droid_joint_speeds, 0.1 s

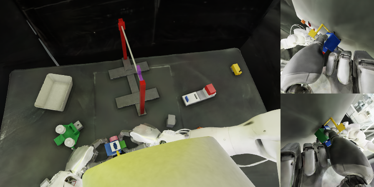R joints 68 -33 -29 98 -84 -38 -11, 301 78 32, -13 72 -68, -98 -20 -2, 25, tips -49 -79 197, -46 -113 198, -27 -77 97, -7 -79 92, 11 -86 82. L joints 56 -68 -26 110 -83 -49 -4, 289 144 31, 15 -69 -71, 98 21 0, 42, tips -51 68 197, -52 123 197, -27 78 98, -5 80 94, 13 86 84. Camera 171 32 800, 41 -7 -91, -17 -99 0

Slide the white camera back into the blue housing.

[-0.01, 0.04, 0.00, -0.01, -0.02, -0.01, -0.01, 1.00, 0.000, 0.000, 0.000, 0.000, 0.000, 0.000, 0.000, 0.000, 0.000, 0.000, 0.000, 0.000, 0.000, 0.000, 0.000, 0.00, 0.00, 0.00, 0.00, 0.00, 0.00, 0.00, 1.00, 0.000, 0.000, 0.000, 0.000, 0.000, 0.000, 0.000, 0.000, 0.000, 0.000, 0.000, 0.000, 0.000, 0.000, 0.000]
